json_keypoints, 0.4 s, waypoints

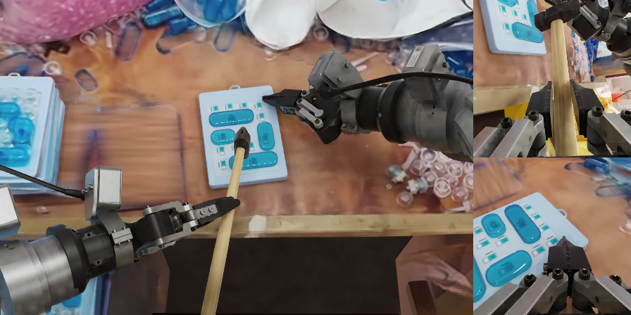R 710 -21 18, 40 75 -53, 88 -47 0, 0. L 548 29 63, 44 -81 -38, -7 -46 89, 16. Camera 302 9 708, 43 1 -90, 0 -100 -1
{"right": {"points": [662.5, -110.9, 81.5, 701.1, -16.1, 18.1, 718.8, -25.5, 18.0]}, "left": {"points": [495.4, 126.8, 109.3, 546.5, 20.9, 79.1, 549.1, 37.4, 47.1]}}

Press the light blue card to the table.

{"right": {"points": [662.6, -110.6, 78.1, 701.2, -15.9, 14.6, 718.9, -25.2, 14.5]}, "left": {"points": [495.5, 127.1, 112.3, 547.7, 24.6, 76.6, 549.4, 33.6, 58.8]}}
